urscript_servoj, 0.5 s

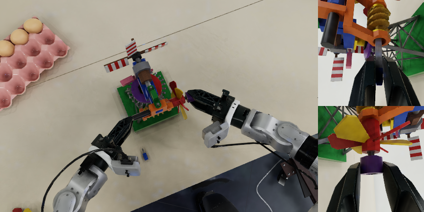R joints -29 -61 38 -4 -23 -13 -7, 335 -96 107, 72 67 -19, 26 -1 97, 24. L joints -36 55 -41 1 28 -24 4, 325 59 113, 58 -80 -17, -25 2 -97, 8. Camera 141 53 829, 26 -9 -96, -33 -94 0
servoj([-0.5036, -1.0668, 0.6638, -0.0724, -0.3941, -0.2210, -0.1192]) # right
rq_move(181) # right
servoj([-0.6352, 0.9600, -0.7221, 0.0220, 0.4849, -0.4169, 0.0686]) # left
rq_move(230) # left

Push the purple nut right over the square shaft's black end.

servoj([-0.5092, -1.0645, 0.6631, -0.0380, -0.3953, -0.2671, -0.1378]) # right
rq_move(255) # right
servoj([-0.6352, 0.9578, -0.7227, 0.0203, 0.4849, -0.4189, 0.0692]) # left
rq_move(255) # left
